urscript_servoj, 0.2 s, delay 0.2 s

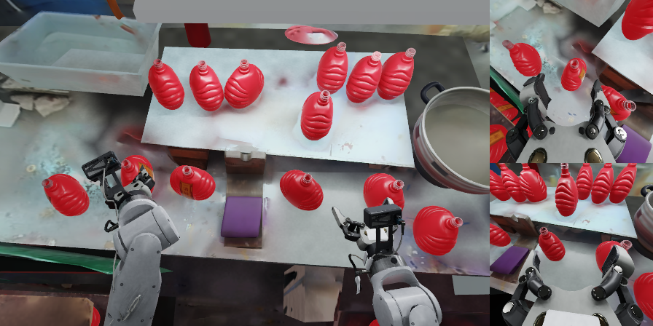R joints -101 -77 91 -122 -76 -3 25, 459 -233 204, 95 16 -25, 16 -99 -1, 121. L joints 72 -83 -81 -107 103 41 -67, 516 335 205, 68 47 -56, 56 -83 -1, 80. Camera 245 39 923, 40 0 -92, 1 -100 0
servoj([-1.7711, -1.3382, 1.5919, -2.1235, -1.3336, -0.0589, 0.4379]) # right
rq_move(0) # right
servoj([1.2556, -1.4549, -1.4137, -1.8595, 1.7935, 0.7119, -1.1686]) # left
rq_move(85) # left

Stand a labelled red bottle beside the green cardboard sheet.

servoj([1.0195, -1.5870, -1.5186, -1.5800, 1.9352, 0.7493, -1.2415]) # left
